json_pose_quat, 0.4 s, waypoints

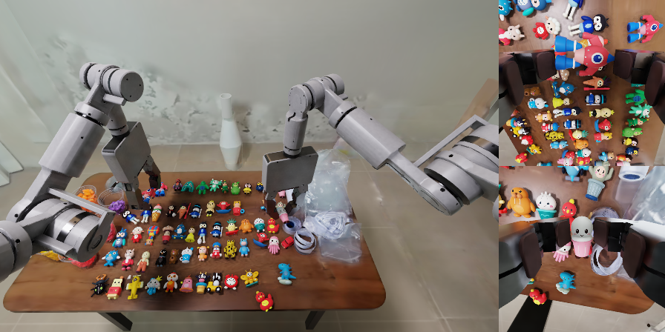R 569 -114 93, 0 0 -100, 23 -97 0, 33. L 615 363 131, 0 0 -100, 99 -14 0, 66. Base. Camera 60 1 801, 73 0 -68, 0 -100 -1
{"right": {"position": [0.569, -0.114, 0.093], "rotation": [0.000, -0.994, -0.114, 0.000], "gripper": 0.033}, "left": {"position": [0.615, 0.363, 0.131], "rotation": [0.001, -0.754, -0.656, -0.002], "gripper": 0.066}, "base": [0.000, 0.000, 0.000]}

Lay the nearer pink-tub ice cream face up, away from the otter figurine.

{"right": {"position": [0.569, -0.113, 0.093], "gripper": 0.032}, "left": {"position": [0.589, 0.491, 0.138], "rotation": [-0.003, -0.675, -0.736, -0.042], "gripper": 0.060}, "base": [0.000, 0.000, -0.001]}
